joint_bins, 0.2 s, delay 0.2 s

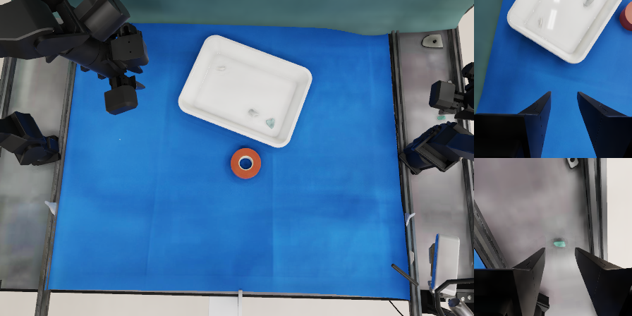R joints -80 65 32 -58 0 -24, 113 -553 39, 0 1 -100, -24 -97 -1, 38. L joints 19 75 58 -52 8 20, 139 211 143, 8 -37 -93, -98 -20 -1, 34. Camera -162 10 791, 20 -3 -98, 1 -100 3

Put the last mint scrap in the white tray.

128 131 124 135 128 128 114 128 128 128 128 128 128 99
